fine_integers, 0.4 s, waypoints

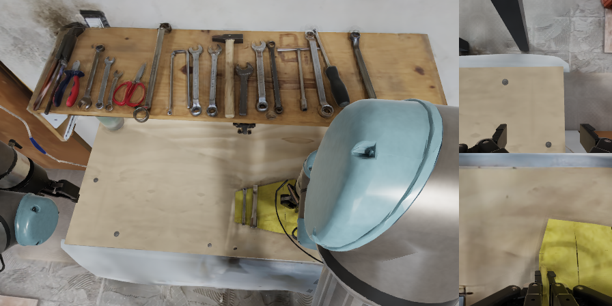R 421 -213 21, -1 0 -100, -1 100 0, 9. L 359 414 184, 0 0 -100, 0 100 0, 87. Camera 171 -71 893, 43 8 -90, 9 -100 -5
42122,-21317,2114,196,-31336,-41,894,35921,41431,18402,68,-31380,-66,8692

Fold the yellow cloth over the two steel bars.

42129,-20597,4515,192,-31334,-41,1,35921,41430,18402,70,-31383,-72,8743
